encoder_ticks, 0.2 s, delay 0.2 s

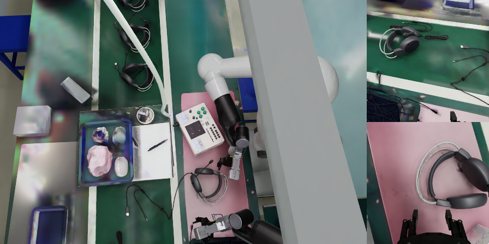R joints 72 10 -104 -116 108 46 -56, 212 132 106, 20 39 -90, 96 -24 11, 53. L joints -22 101 53 -129 -114 5 40, 369 410 175, 63 16 -76, 26 -97 0, 69. Camera 435 356 1499, -2 -33 -94, -100 5 0
2866,2158,863,732,3275,2568,1413,53,1799,3200,2654,585,749,2101,2500,69

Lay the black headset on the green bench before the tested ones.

2855,2111,861,781,3253,2568,1432,62,1799,3200,2654,585,749,2101,2500,69
